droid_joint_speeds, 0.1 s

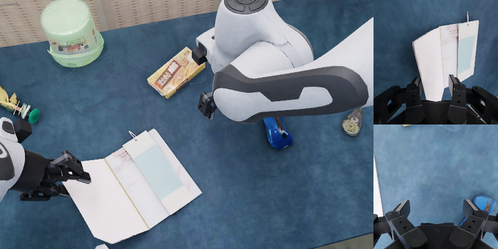R joints -50 26 57 -129 -34 139 -37, 531 -178 104, 0 0 -100, 39 -92 0, 85. L joints 2 -1 -1 -150 -47 136 -20, 405 178 119, -3 -51 -86, 25 -84 48, 42. Camera 119 3 859, 45 -10 -89, -21 -98 0

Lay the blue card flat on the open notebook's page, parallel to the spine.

[-0.15, 0.06, -0.07, 0.16, 0.02, -0.09, -0.29, 0.00, -0.13, -0.04, -0.19, 0.17, 0.64, 0.01, -1.05, 0.51]
